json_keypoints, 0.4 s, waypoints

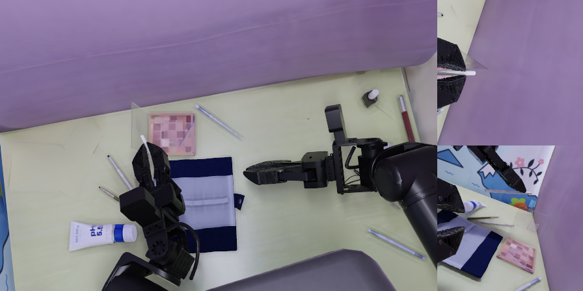R 288 -65 136, 22 91 -36, 32 -41 -85, 21. L 385 129 171, 89 5 -45, 15 -97 21, 7. Camera 177 30 1127, 18 -5 -98, -24 -97 0
{"right": {"points": [262.3, -174.3, 178.9, 281.6, -56.8, 153.2, 294.8, -73.9, 118.0]}, "left": {"points": [277.6, 123.7, 224.6, 386.9, 116.3, 174.0, 382.7, 142.2, 168.3]}}

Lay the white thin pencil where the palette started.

{"right": {"points": [257.1, -266.1, 200.6, 291.7, -176.3, 125.8, 299.4, -209.8, 101.1]}, "left": {"points": [343.4, 246.2, 219.0, 442.0, 262.1, 151.7, 435.3, 280.8, 149.3]}}
